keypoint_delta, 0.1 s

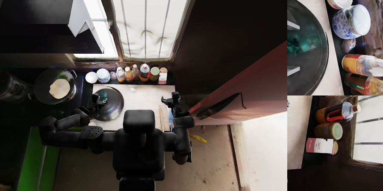R 209 1143 360, -11 58 81, 99 0 14, 107. L -357 1289 369, 19 69 70, 96 0 -27, 65. Camera 1403, 0 95 30, 100 0 0

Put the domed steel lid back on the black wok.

R500500500496500499504500501 L502509507498501501498500500
